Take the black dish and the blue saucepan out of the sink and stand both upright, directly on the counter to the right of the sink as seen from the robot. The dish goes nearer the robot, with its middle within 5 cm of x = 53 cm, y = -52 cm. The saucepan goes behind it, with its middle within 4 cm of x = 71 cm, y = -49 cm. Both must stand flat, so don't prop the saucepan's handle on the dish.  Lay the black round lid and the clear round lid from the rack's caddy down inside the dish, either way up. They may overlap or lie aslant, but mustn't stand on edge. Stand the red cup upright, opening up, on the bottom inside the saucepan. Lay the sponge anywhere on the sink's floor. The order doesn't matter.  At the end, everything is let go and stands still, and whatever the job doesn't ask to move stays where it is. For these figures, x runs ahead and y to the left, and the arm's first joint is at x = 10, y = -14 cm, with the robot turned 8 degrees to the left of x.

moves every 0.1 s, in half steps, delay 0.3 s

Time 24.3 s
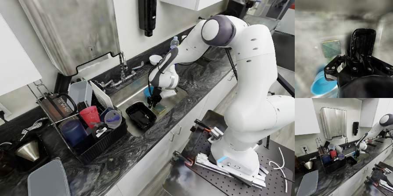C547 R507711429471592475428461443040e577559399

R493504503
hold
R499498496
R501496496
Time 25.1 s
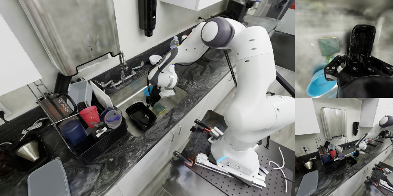C547 R504712431467590473430457443040e578562401

R504496499
R504496499
R497512493500502500500
R488526487
R483540482
R478552479
R475558484
R475558495504504499500
R477552503506504499500
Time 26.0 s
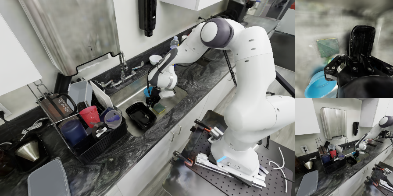C547 R503713429467590471430457443040e577563401

R482546508506506499500
R487536512506506499460
R491530514506506499460
R495524515506504499461
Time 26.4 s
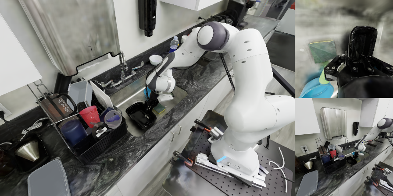C547 R501718425467590470430456443040e575566402

R495520515506504499471
R495520515506504499479
R495520513506504499488
R496520511506504499489
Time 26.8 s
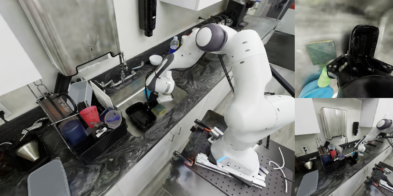C547 R500720425467590471430456444016e574568403

R498518510504504499489
R499518506
R501516504
R502516502
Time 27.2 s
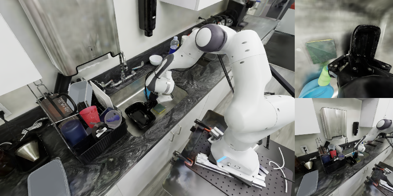C547 R499721426467590472430457443011e574569403

R502516502
R502494502
R502472502
R504432501
R504392499
R505374495
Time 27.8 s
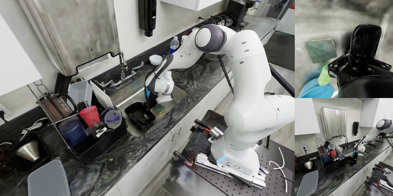C547 R499721427466590473430457444011e574568403

R510366482
R516396471493498496490
R524428466493498496490
R524456466493498496490
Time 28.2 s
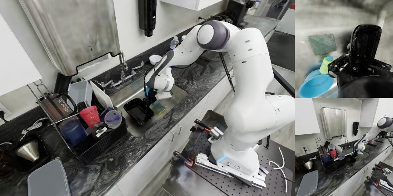C547 R497712431465591477429458443011e574564401

R524472466491498496490
R519476469490498498490
R518474473492498498490
R514474481494498499490
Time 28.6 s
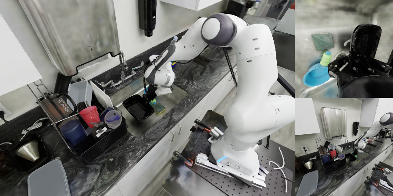C547 R497704431466591477429459443011e575556397

R511476486
R506484491
R503492497
hold
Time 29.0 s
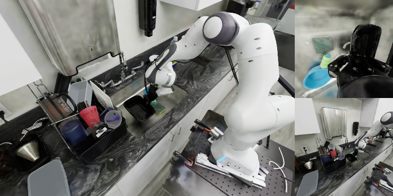C547 R499703428467591474429458444011e576555396

R498506502
R496506501
R495506503
R495506503
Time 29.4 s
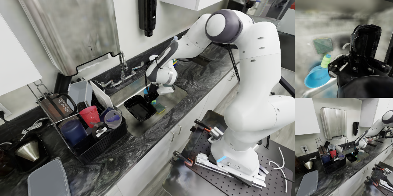C547 R500701427467591474429458444011e577553395

R495506503
R495506503
R495506503
R495506503
R505486495500506500490
R515466487500514500490
R540436474500524500490
R567408465502534500490
R590402470504536499490
R605404475507534495490
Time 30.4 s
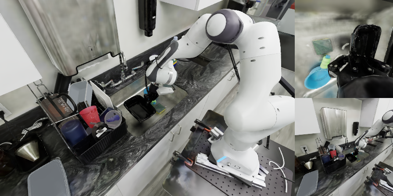C547 R499700426466590473427457447011e578551394

R613420487508530493490
R613432497508526493490
R613444508509530496490
R610452513507532495490
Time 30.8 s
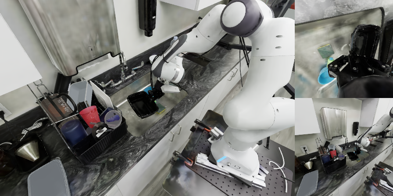C547 R508688423460589478420454461011e586542387

R608458519507536495490
R607462525507536495490
R604464528507536495490
R604468530507536495490
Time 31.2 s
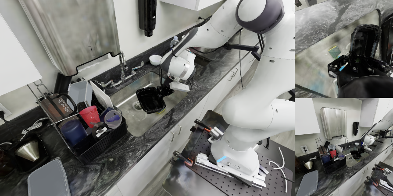C547 R522681424458589485414455475011e592533378

R602470532507534495490
R601472534507532495490
R600476538507530495490
R602478540507530495490
